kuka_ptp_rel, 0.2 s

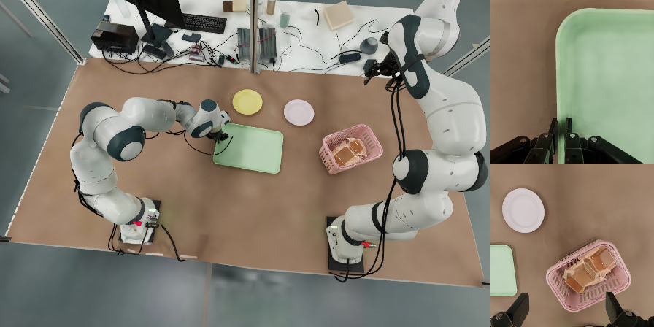R joints -5 3 5 -85 3 83 3, 546 -510 460, -10 6 -99, -6 -100 -5, 88. L joints -31 22 -8 -127 6 150 -38, 431 180 42, 0 -2 -100, -7 -100 2, 11. Camera -146 -16 1266, 35 2 -94, 8 -100 1

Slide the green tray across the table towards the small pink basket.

L: PTP_REL {A1 -1.66, A2 0.63, A3 -0.17, A4 1.12, A5 0.20, A6 -0.49, A7 -2.28}
L: GRIP(0.0)
